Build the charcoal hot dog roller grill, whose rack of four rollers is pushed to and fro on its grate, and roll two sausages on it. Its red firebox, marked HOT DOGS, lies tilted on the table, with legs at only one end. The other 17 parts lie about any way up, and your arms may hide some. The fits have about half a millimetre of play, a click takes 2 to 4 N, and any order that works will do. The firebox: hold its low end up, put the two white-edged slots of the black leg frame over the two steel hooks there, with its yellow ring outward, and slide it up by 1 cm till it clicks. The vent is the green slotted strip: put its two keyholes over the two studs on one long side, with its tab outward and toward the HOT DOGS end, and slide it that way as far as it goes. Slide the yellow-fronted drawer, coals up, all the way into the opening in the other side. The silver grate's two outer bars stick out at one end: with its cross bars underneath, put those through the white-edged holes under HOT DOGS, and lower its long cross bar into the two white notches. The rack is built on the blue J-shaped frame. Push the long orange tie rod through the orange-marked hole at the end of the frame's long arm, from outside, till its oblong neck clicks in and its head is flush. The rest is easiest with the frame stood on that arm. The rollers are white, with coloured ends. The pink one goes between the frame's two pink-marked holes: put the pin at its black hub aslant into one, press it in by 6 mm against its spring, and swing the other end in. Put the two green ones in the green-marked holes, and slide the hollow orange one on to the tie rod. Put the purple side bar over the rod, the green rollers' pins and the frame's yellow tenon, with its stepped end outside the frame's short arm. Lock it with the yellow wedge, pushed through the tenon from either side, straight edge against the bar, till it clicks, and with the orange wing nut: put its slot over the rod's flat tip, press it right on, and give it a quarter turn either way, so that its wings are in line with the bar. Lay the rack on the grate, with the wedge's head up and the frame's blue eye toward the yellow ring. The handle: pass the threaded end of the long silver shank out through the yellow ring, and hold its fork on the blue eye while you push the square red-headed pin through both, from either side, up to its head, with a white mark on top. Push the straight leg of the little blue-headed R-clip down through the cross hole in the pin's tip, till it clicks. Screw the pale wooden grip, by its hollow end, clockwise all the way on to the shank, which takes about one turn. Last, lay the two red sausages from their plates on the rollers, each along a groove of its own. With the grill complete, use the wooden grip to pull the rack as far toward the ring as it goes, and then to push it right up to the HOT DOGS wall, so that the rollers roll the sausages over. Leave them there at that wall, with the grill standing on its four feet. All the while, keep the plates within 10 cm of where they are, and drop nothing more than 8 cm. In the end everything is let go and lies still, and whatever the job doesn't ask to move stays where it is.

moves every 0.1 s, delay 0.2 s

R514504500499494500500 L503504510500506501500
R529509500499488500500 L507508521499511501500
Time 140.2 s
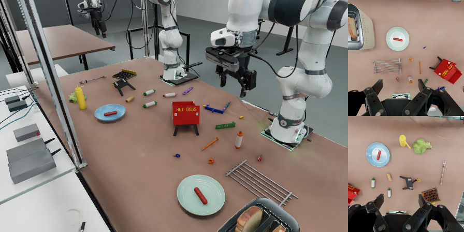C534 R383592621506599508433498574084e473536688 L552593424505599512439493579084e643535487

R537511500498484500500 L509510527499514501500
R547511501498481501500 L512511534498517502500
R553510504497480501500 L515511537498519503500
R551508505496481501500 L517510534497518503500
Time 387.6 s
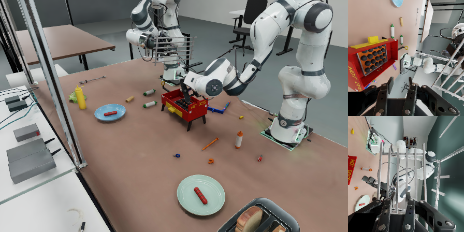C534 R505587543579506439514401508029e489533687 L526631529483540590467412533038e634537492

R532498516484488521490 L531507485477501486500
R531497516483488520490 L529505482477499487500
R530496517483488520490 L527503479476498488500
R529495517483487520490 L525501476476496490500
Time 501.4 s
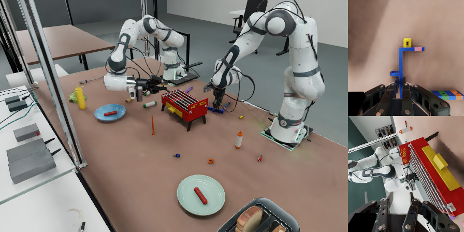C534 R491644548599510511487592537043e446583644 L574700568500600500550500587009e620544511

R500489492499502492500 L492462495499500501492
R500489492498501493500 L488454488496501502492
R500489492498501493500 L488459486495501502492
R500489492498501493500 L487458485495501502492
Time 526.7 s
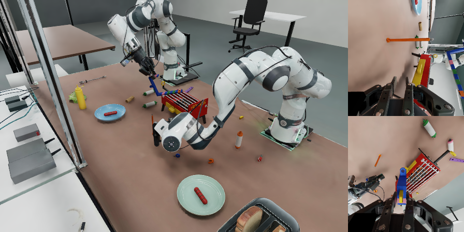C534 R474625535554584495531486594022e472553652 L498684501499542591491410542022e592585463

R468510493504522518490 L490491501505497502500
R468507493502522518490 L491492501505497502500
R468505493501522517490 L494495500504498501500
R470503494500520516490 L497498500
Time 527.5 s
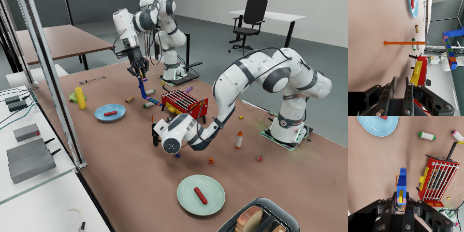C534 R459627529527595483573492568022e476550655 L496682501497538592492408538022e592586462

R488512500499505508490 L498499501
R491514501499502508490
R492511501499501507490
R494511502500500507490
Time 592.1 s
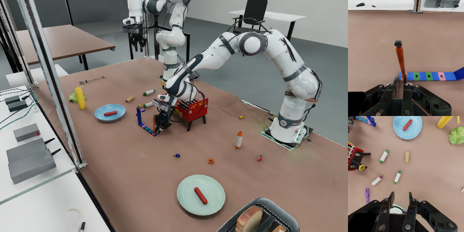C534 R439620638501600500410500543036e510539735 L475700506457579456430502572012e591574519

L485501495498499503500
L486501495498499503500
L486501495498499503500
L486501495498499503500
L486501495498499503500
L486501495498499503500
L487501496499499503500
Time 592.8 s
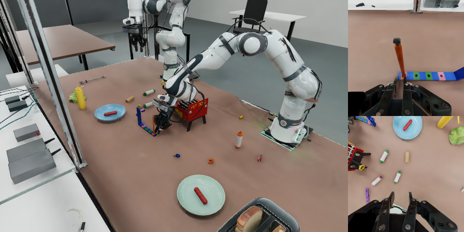C534 R439620638501600500410500543036e510539735 L475700506457579456430502572012e591574519

L490501498
L495501500
L498500501
L499498502
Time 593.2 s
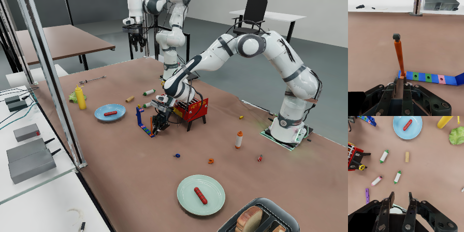C534 R439620638501600500410500543036e510539735 L472700504455577455430501571012e590576519

L499498502
L499498502
L499499502
L500501502
L500502501
L500503501
L500504501
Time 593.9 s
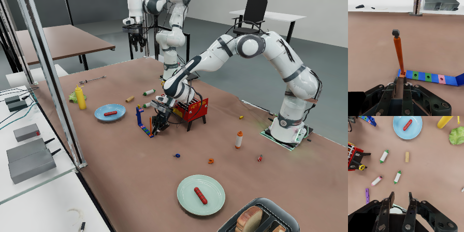C534 R439620638501600500410500543036e510539735 L471701504455577455430501571012e589577519

L500504501
L500504501
L500504502
L501504502
L501504502
L501504502
L501504502
L501504502
L501504502
L501504502
L501504502
L501504502
L501504502
L501506502
L501508502
L501509502
L501510501
L501510501
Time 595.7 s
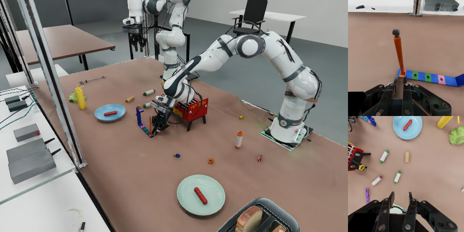C534 R439620638501600500410500543036e510539735 L471701504455577454430501571012e589577520

L502510501
L502510502
L502510502
L502510502
L502510502
L502510502
L502510502
L502510502
L502510501
L502510502
L502510502
L502511502
L502512501
L502513501
L502513501
L502513502
L503513502
L503513502
L503513502
L503513502
L503513502
L503513502
L503513502
L503513502
L503513502
L503513502
L503513502
L503509502
L503505502
L503501501500500499506
L503497502500500499506
L503493502500500499508
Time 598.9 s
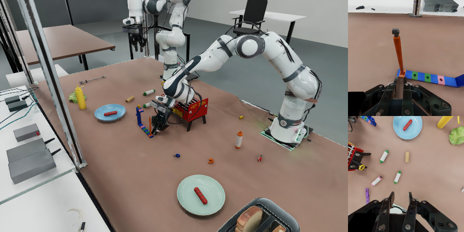C534 R439620638501600500410500543036e510539735 L471701504454576454430500571012e589578520

L503489502
L503485502500500499505
L503481502
L505477503
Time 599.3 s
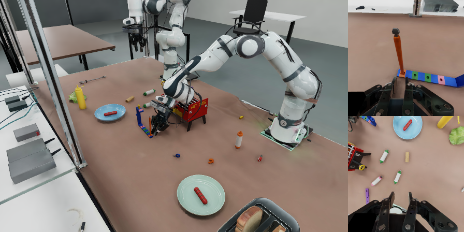C534 R439620638501600500410500543036e510539735 L471701504454576454430501571021e589578520

L507473504
L510471505
L514471507
L518473507500499497500
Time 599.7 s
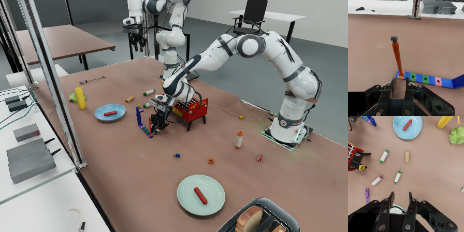C534 R439620638501600500410500543036e510539735 L469698505453576455430499571023e590577520

L521474507500499496500
L522478505500499496500
L522480504500499496500
L521484502500499496500
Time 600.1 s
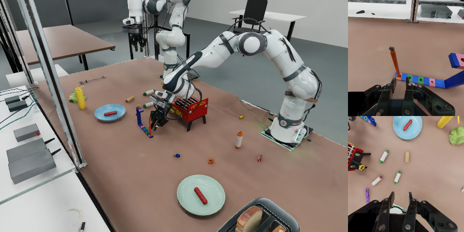C534 R439620638501600500410500543036e510539735 L469693507452575455430498571023e591574520

L519487501500499496500
L518488500500499496500
L517489500500499496500
L517489500500499496500
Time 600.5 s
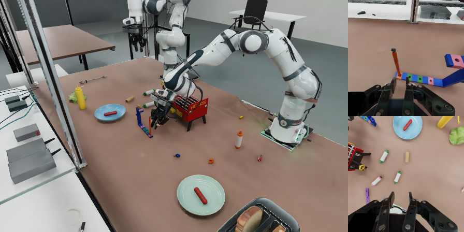C534 R439620638501600500410500543036e510539735 L470692508452575455430498571023e592572520

L517489500500499496500
L517489500500499496500
L517488500500499496500
L515489501500499497500
L511490501
L508493500
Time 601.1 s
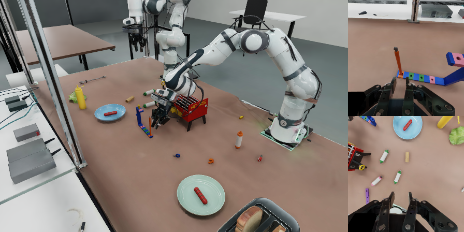C534 R439620638501600500410500543036e510539735 L472691508454576454430500571023e593571520

L506495500
L505496500
L505496500
L505496500
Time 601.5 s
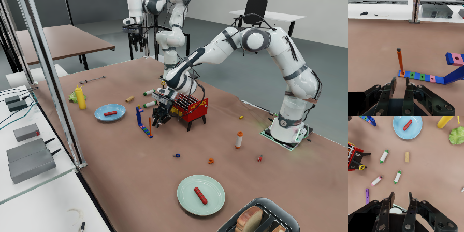C534 R439620638501600500410500543036e510539735 L473690508454576454429500571023e594569520

L505496500
L504495500
L504495501
L504495501
L504496501
L503497501
L503497500
L503497500
L503497500
L503497500
L507486505
L511475511
L514459514
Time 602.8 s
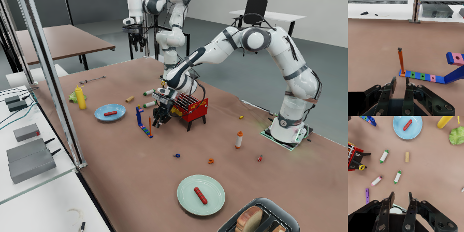C534 R439620638501600500410500543036e510539735 L474689508455576454429501571023e595568520

L515447516
L516435514500500501535
L516428511500499501535
L518426509500499501533
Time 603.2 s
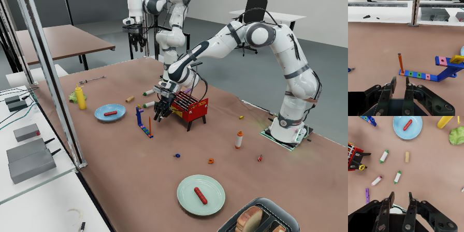C534 R439620638501600500410500543036e510539735 L476679512455576454429501571024e600562520

L520425508500499500521
L524427508501500500510
L526428508
L529431509
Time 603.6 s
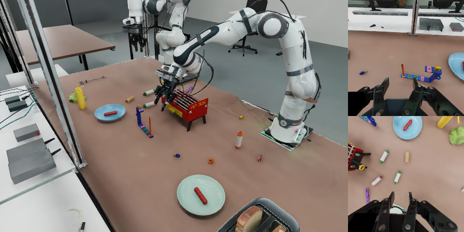C534 R439620638501600500410500543036e510539735 L480656515454575453429501570058e611551517

L531433509501501499500
L530442519500502499500
L527451528500503500500
L520466538499504501500
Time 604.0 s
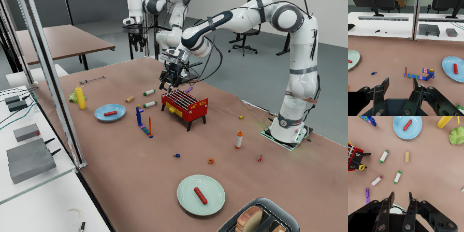C534 R439620638501600500410500543036e510539735 L488635518455576453429501570058e623543513

L514479544499505501500
L509488545498504501500
L505492545498504502500
L503491545498503503500
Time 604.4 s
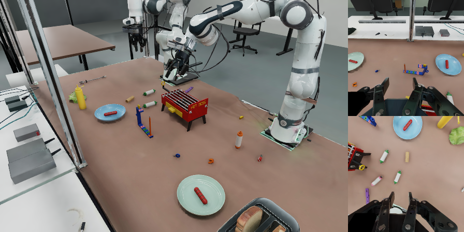C534 R439620638501600500410500543036e510539735 L496624529453576455432502574058e632539512

L500488546498503504500
L495487533499501505500
L495486534498501505500
L495486535498501506500
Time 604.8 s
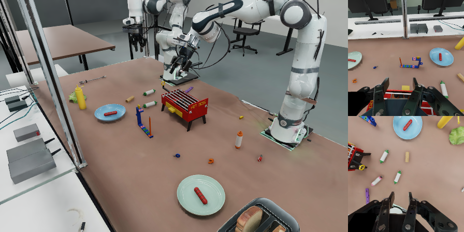C534 R439620638501600500410500543036e510539735 L501624543451575456437505577058e633539514

L496485541498502506500
L493487534498501507500
L494487536498501507500
L495487537498501507500
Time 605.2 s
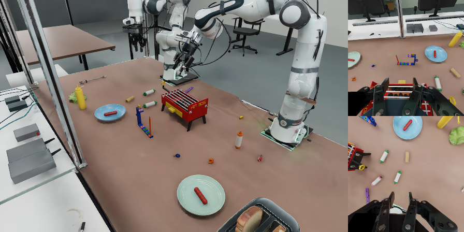C534 R439620638501600500410500543036e510539735 L505622553449575457439505579058e634539516

L497487543498502507500
L493489535498501507500
L494489537498501507500
L496489539498502507500
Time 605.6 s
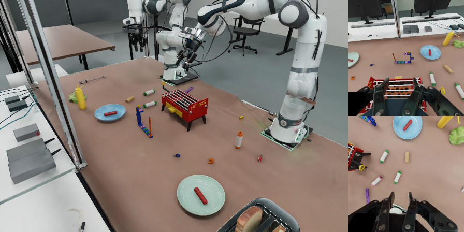C534 R439620638501600500410500543036e510539735 L509619563446573457442505581058e635539518

L498488544498502507500
L495490536499501507500
L495490539499501507500
L494491541499502507500
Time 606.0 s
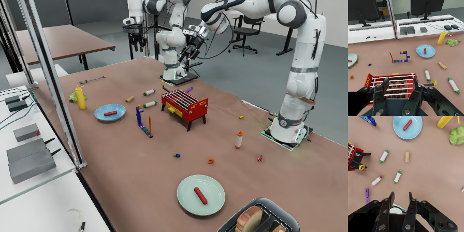C534 R439620638501600500410500543036e510539735 L514617573443571458445505583058e636539520

L495491545499502508500
L492494551500503508500
L489497555500503509500
L485500553500503509500
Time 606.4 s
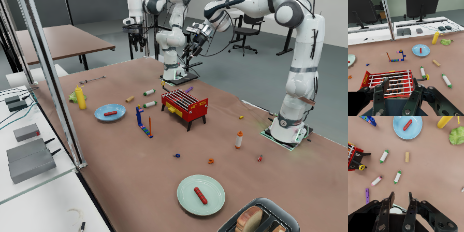C534 R439620638501600500410500543036e510539735 L518615583440569459448505585058e636540523

L480505553500503509500
L476509554500503508500
L473511556500503508500
L474508544500501507500
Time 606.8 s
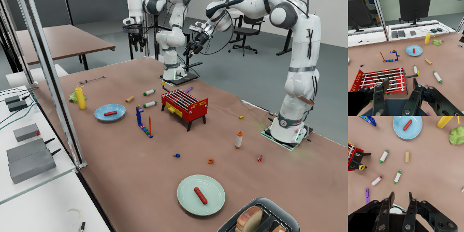C534 R439620638501600500410500543036e510539735 L519616597435566462453504588058e634543529

L476509544501501508500
L477510546501502508500
L479511552501503509500
L481508543501502508500
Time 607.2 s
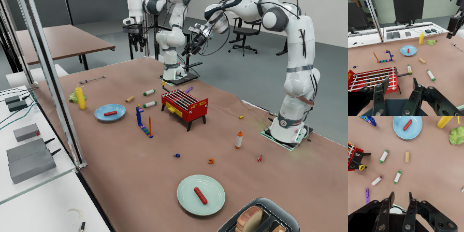C534 R439620638501600500410500543036e510539735 L517620608431563464457504590058e629548536

L482511545501503508500
L483512547501503508500
L483514551502504508500
L484511542502503508500
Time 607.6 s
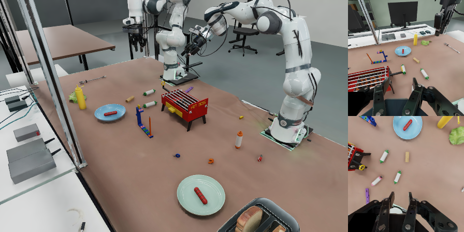C534 R439620638501600500410500543036e510539735 L516623619427560467461503592058e627553542

L486514544502503508500
L487515546502503508500
L489517551502504508500
L488513541502503507500
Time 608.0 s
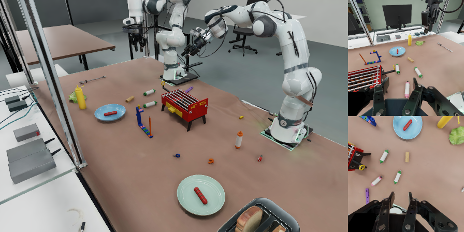C534 R439620638501600500410500543036e510539735 L516627630424557470466503594058e625558548

L488521538502503508500
L487527535502503508500
L487527532503503508500
L486535525503502507500
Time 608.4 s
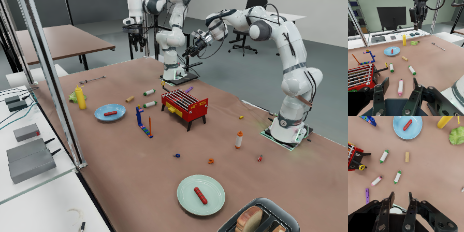C534 R439620638501600500410500543036e510539735 L518632640421555474470503595058e624564553

L484541519503502507500
L482541513503502507500
L481544507503502506500
L482545501504501505500
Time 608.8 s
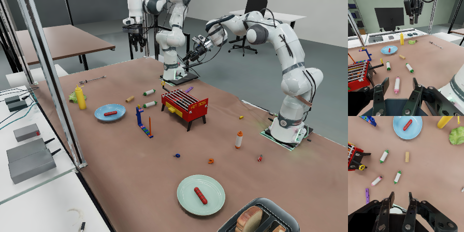C534 R439620638501600500410500543036e510539735 L518643644419552475472503596058e623570557

L484547497504501505500
L486535498503501505500
L488536496503502504500
L489537494503502504500
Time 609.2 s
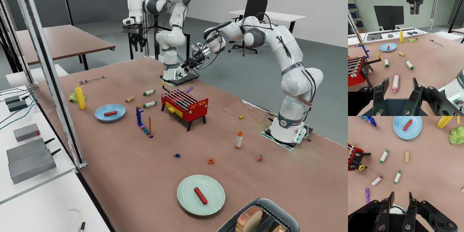C534 R439620638501600500410500543036e510539735 L516656642418551475472502596058e621575560

L490543491504502504500
L490535493503502503500
L491538491503501503500
L491538490503501502500
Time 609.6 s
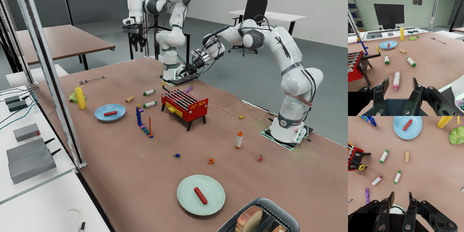C534 R439620638501600500410500543036e510539735 L515666639417550475472502596058e620577560

L491540488504502502500
L490531493504502502500
L491529492504502502500
L491525494504502502500
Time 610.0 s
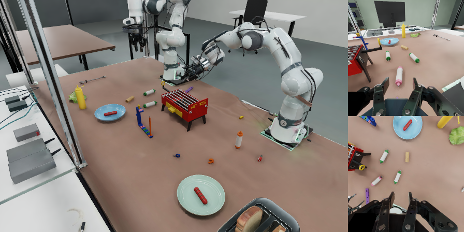C534 R439620638501600500410500543036e510539735 L516675635417550475472502596058e618579561

L492524495504502502500
L492523495503502502500
L492521497503502502500
L492518498503502502500
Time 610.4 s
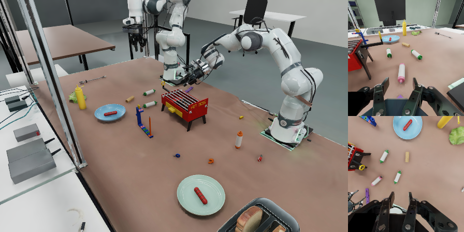C534 R439620638501600500410500543036e510539735 L515681631417550475472502596058e617580561

L492517499504502502500
L492516499504502502500
L492516499504502502500
L492516499504502501500
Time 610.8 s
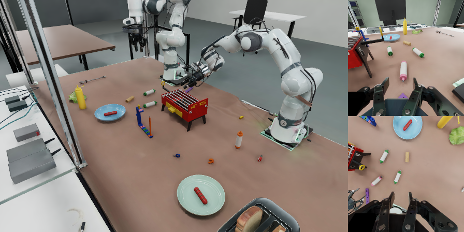C534 R439620638501600500410500543036e510539735 L516685629417550475472502596058e617581561

L492514501504502501500
L491511502504502502500
L491509503504501502500
L491508504503501502500
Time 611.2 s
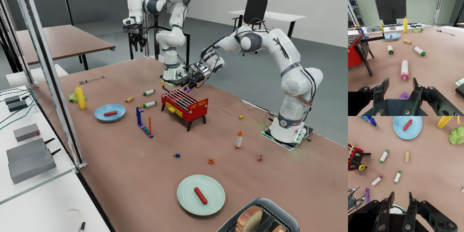C534 R439620638501600500410500543036e510539735 L516687628418551475472502596058e617581561

L492508504503502502500
L492508504503502502500
L492508504503502502500
L492508504503502502500
L492508504503502502500
L493508503503501501500
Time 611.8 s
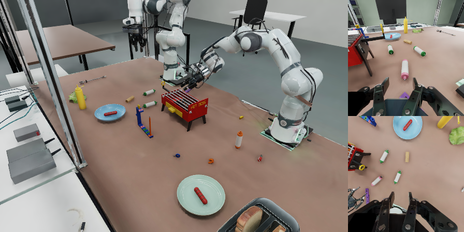C534 R439620638501600500410500543036e510539735 L516687628417551475472502596058e617581561

L494506503
L495503503
L496499504
L497498505
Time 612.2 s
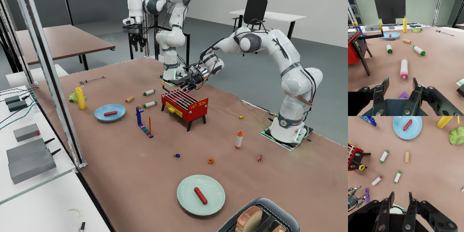C534 R439620638501600500410500543036e510539735 L515690627417550477473500596058e616582561

L497498505
L497498505
L489503503
L481508501
L473513498500500500500
L470517496
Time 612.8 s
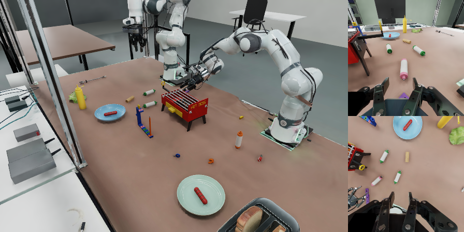C534 R439620638501600500410500543036e510539735 L514690628417550477473499596058e615583561

L476514498
L479513500498501500500
L483509502
L484507503497501500500
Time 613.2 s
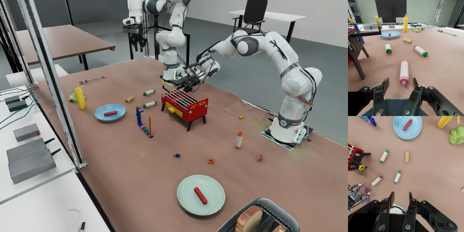C534 R439620638501600500410500543036e510539735 L507694625417551477472498596058e612587560

L488505503
L488504503
L489505502
L489505502
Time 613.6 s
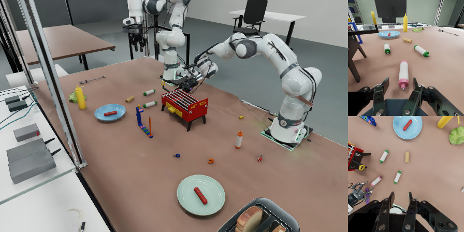C534 R439620638501600500410500543036e510539735 L503696625417550476472499596058e610590561

L489505501
L489505501
L491504502
L492503502
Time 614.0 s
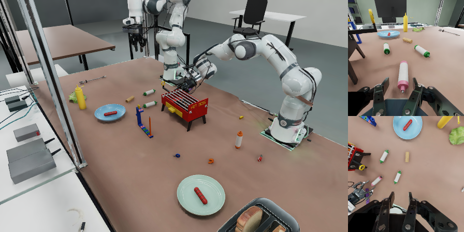C534 R439620638501600500410500543036e510539735 L501697624417550476472499596058e610592560

L494502503
L495501503
L496500503
L497500503
